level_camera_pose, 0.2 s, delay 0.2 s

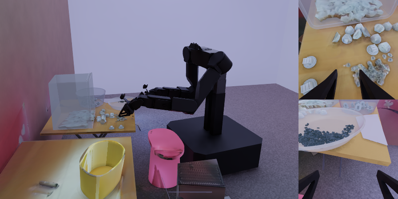R -80 771 2080, -88 37 -30, -32 0 95, 99. L -187 717 1681, -79 61 7, 9 1 100, 38. Camera 772, 0 34 94, 100 0 0
R480693770412537470468500595099 L453679670421561507509501600038

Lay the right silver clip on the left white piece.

L466679692430564533542500591038
